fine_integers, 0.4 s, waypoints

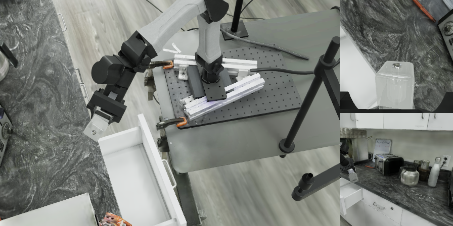R 389 194 289, 55 39 -74, 81 -47 35, 44. Camera 321 874 1334, -11 -53 -84, -98 19 0
38915,19358,28856,-24221,-16020,-11286,4372

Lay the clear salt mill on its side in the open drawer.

32820,28421,29534,-22273,-21338,-6532,3307
